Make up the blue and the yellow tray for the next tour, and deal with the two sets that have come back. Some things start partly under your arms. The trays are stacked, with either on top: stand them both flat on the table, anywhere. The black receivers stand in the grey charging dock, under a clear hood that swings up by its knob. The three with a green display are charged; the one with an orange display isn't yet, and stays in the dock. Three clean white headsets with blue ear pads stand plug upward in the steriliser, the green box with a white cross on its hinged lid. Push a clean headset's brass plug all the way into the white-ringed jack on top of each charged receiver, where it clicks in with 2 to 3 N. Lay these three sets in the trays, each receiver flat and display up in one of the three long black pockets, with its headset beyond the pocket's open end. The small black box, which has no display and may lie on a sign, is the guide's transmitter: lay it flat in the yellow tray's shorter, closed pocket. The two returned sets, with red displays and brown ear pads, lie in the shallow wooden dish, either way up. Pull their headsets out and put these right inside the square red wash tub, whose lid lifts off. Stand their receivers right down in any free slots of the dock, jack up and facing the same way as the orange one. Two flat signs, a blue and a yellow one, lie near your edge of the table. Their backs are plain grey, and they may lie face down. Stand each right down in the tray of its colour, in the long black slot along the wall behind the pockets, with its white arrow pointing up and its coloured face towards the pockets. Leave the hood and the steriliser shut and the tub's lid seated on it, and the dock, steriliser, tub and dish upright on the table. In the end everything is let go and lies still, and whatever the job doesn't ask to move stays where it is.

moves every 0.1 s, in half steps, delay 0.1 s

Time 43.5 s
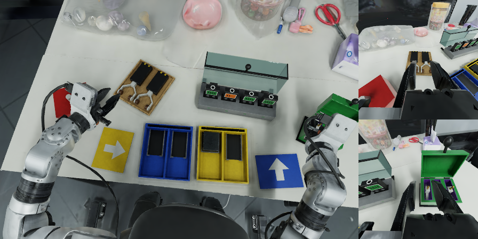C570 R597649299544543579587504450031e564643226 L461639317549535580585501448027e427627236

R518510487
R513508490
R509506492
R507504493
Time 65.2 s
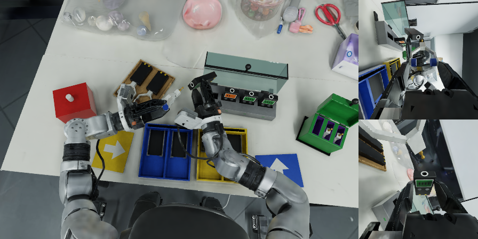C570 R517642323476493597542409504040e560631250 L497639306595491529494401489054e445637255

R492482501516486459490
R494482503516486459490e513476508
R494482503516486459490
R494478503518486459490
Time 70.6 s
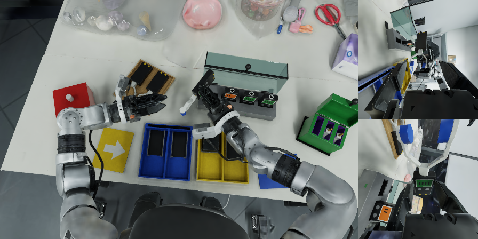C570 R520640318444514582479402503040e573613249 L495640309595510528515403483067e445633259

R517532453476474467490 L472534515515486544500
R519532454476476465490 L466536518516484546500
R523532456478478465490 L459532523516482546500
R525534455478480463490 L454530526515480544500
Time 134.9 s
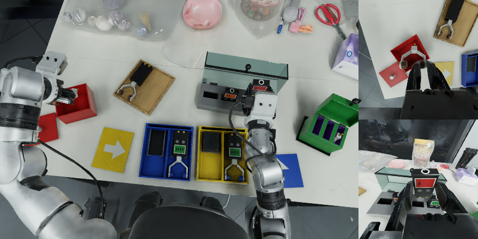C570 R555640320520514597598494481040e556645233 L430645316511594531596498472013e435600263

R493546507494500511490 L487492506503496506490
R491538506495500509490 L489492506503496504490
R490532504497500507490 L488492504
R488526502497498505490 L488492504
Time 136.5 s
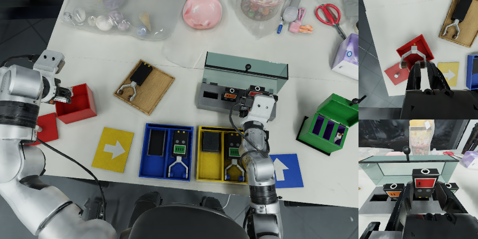C570 R556653322521522595597504477040e552646233 L428644316506594532597503474013e435599263

R494500499
hold
hold
hold
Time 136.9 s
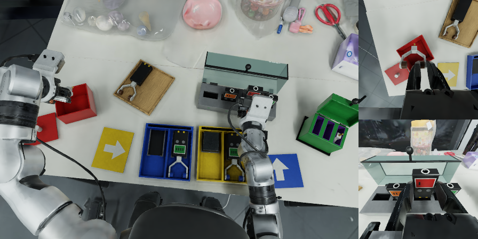C570 R555653322520522595598504478040e552647233 L428644317506594533597503474013e435599263

hold
R500508502498500502490 L500524500502502500490
R500514502 L500548500504502497490
R500518502 L502562500505502495490
R500514502 L509558507507504495490
R500510500 L511534508506504497490
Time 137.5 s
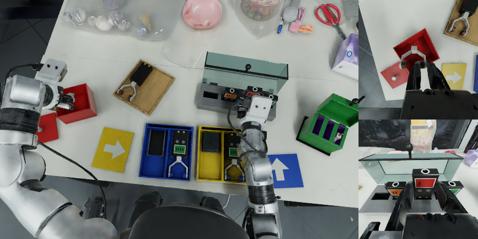C570 R555655322520522595598505478040e552647233 L426653315506594533597503475013e433603261

R500508500 L511532508
R500508500 L507534505
R500508500 L506542501
R502508500 L504526501
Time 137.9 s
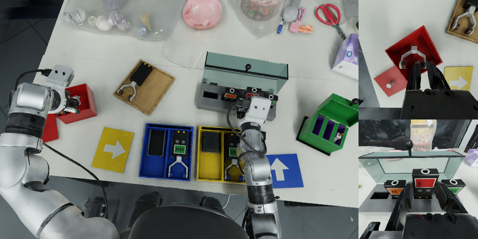C570 R555656322520522595598505478040e552647233 L427659316507594534596503473013e433606261

R500512502 L504514501
R500518502 L504506499
R500520500 L504506499
R500520500 L504504497
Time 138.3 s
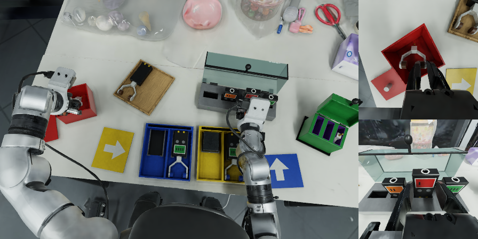C570 R555658322520523595597505478040e551647233 L427662317507593535596503473013e433608261

R500520500 L502504498
R500520502 L502504498
R500518500
R500514500
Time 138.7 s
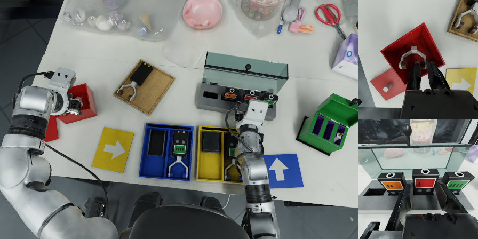C570 R555661322520523595597505478040e551647233 L428662316507593535596502473013e433608261

R500508500
R498504500
hold
hold
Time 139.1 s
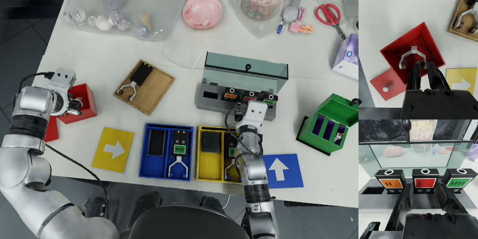C570 R555662322520522595598505478040e550647232 L428662316507593535596502473013e433608261

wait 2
R500502500500500500514 L500500500500500500514
R500500500500500500508 L500500500500500500512
L500500500500500500509
hold
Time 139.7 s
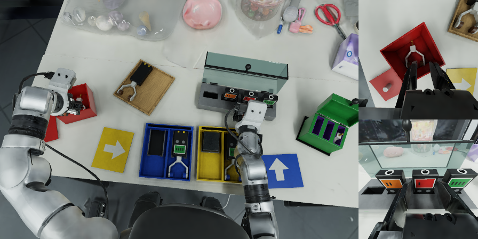C570 R555662322520522595597505478049e550647233 L428662316507593535596502473023e433608261

hold
hold
hold
R496494478
R495488456
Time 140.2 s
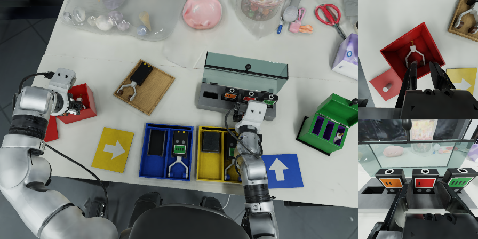C570 R554662322520523595598505478048e551647232 L428662316507593535596502473023e433608261

R523462445494504503500 L500472500
R554440449490508504500 L502446500
R572444456489512506500 L512444498508504497500
R576464459487512506500 L519460495513506496500
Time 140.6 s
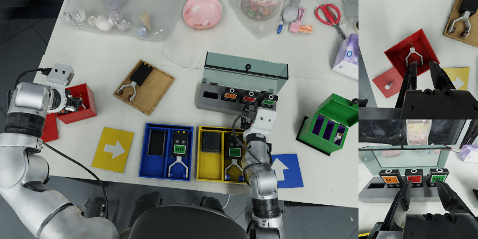C570 R560656313523526594597504475048e554648226 L428657317509593536596501473023e433606260

R577476463487512508500 L532466499521508491500
R555486475491508506500 L532472507517506491500
R555490475491510506500 L534474509519508491500
R566490471489510506500 L534476509523508490500
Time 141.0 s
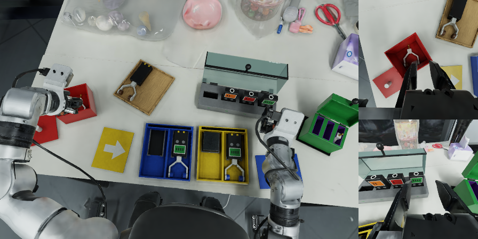C570 R570652308527533590595505469048e559646224 L432653316513590543595500470023e429604255

R579484465487512506500 L539476504527510490500
R557488475492510503500 L532472511523508490500
R553490475493508505500 L534470513523508490500
R564490471491510506500 L534470511525508490500
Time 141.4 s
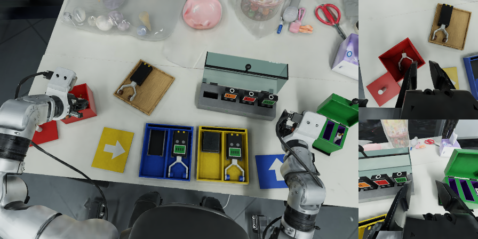C570 R581650303532539586593505464048e564644224 L436652316519584551594499466023e426604250

R581490464487512506500 L539472506529508489500
R557496475491510506500 L532472511523506490500
R556498473491510506500 L534468513525508490500
R566500469491510506500 L534466511527508490500
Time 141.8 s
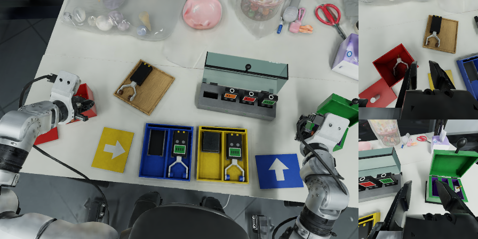C570 R591648299535545582591504459048e568640224 L441650316525576559593498463023e424603245

R583498462487514506500 L541468505529510489500
R559498474493510505500 L533464513525506492500
R556508473491510508500 L533464515525506492500e496506487
R564512471491510508500 L532468511525506492500e496512487
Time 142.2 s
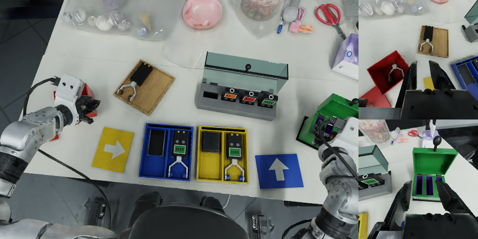C570 R601648294538551577589503454048e572637223 L446648316532568566591498459023e423602242

R575514465489514506500 L534472507525508492500
R562512470492512503500 L526470508523508494500
R537506480496508503500 L532468509525508492500
R522498488 L534472507527508492500
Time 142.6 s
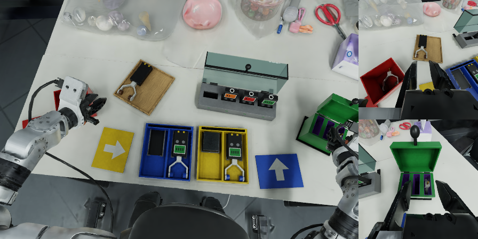C570 R610651290540557572587503450048e575633222 L451645316538558572590497456023e423604240

R515494493 L535474504527508492500
R513492494 L521478505520506497500
R513492494 L519480503516506499500
R513490496 L516484501516506497500
